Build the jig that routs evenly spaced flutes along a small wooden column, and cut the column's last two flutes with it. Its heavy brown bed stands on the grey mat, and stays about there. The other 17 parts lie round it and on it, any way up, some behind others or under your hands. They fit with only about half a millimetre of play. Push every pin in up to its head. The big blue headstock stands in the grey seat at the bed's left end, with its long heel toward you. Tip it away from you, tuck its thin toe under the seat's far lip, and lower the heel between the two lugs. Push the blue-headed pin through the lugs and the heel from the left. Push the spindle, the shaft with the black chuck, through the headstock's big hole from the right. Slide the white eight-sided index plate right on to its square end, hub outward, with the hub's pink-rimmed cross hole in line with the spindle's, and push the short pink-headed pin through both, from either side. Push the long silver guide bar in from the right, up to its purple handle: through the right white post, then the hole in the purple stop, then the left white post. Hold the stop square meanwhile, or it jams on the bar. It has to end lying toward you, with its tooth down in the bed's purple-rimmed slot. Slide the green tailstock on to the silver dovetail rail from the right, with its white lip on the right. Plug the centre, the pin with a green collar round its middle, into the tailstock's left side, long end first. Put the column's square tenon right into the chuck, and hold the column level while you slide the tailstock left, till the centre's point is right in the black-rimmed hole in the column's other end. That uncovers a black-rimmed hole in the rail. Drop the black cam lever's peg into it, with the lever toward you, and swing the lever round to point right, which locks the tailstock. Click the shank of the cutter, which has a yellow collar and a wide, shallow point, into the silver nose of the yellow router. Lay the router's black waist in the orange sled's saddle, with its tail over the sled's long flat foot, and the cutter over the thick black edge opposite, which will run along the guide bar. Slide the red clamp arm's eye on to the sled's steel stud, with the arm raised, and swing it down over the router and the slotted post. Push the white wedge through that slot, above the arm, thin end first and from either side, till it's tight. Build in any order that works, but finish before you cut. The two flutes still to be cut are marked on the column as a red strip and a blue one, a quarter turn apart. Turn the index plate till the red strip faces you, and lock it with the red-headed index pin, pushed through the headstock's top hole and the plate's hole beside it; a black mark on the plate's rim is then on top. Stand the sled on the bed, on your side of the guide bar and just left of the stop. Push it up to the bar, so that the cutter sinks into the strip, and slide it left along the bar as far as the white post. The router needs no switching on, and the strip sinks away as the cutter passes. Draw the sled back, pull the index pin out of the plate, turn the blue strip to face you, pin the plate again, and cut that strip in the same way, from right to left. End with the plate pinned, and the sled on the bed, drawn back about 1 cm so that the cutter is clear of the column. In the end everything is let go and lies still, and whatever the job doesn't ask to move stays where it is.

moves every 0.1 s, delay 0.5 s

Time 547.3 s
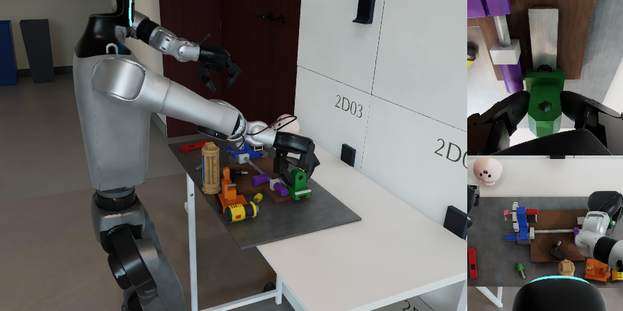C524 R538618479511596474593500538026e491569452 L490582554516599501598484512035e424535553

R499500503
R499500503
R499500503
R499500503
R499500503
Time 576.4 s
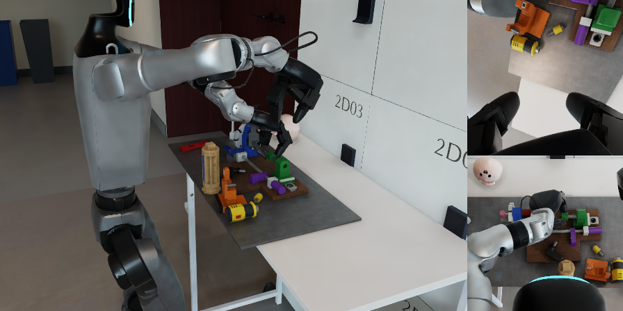C524 R528576468482597484578524558047e490535425 L523615506508590457597502522019e466561529

R500500500500500500505
R500500500500500500505 L502500500
R500500500500500500505 L503501500500498499490
R500500500500500500505 L503501499499499499490
R500500500500500500505 L502502497497499499490
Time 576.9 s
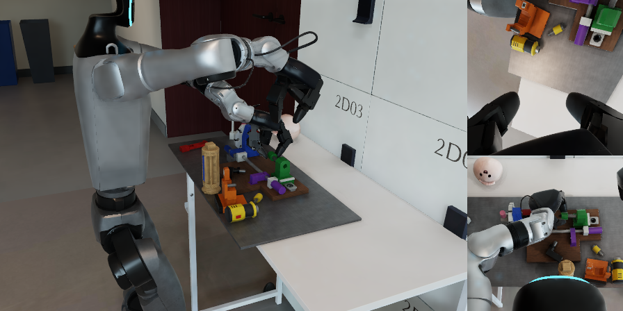C524 R528576468482597484578524558047e490535425 L523615507509590457597501523019e466561529

R500500500500500500505 L502501497497500499490
R500500500500500500505 L501501497497500499490
R500500500500500500505 L501500496497501499490
R500500500500500500505 L500501496497501499490
R500500500500500500505 L500501497
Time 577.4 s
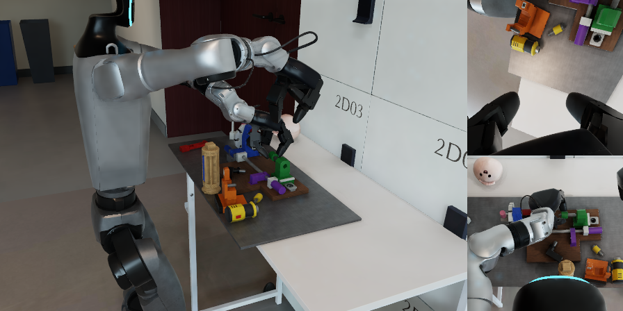C524 R528576468482597484578524558047e490535425 L524615507510589457597500524019e466561529

R500500500500500500505 L500502498
R500500500500500500505 L501501499
R500500500500500500505 L502500498
R500500500500500500505 L502499497
